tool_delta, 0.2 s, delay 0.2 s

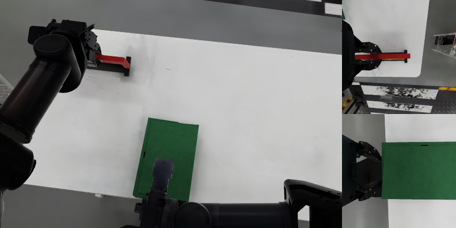R -34 909 55, 2 100 7, 99 0 -16, 70. L -243 813 523, 4 94 33, 12 -33 94, 16. Camera 926, 0 93 37, 100 0 0

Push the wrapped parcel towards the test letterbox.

R500500500500500500501 L466495461506499500484
